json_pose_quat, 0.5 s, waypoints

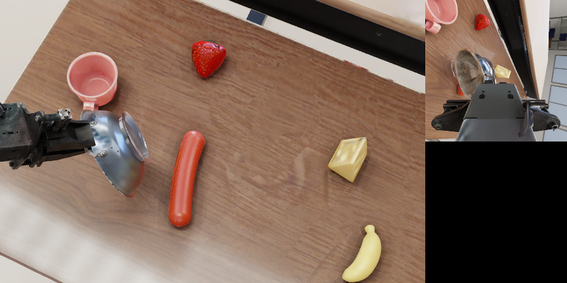R 234 118 158, 60 -63 -49, 32 -38 87, 7. Camera 60 -95 771, 33 14 -93, 39 -92 0
{"arm": {"position": [0.234, 0.118, 0.158], "rotation": [0.464, 0.807, 0.310, 0.193], "gripper": 0.007}}

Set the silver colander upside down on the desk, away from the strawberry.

{"arm": {"position": [0.211, 0.137, 0.120], "rotation": [0.477, 0.796, 0.323, 0.186], "gripper": 0.000}}
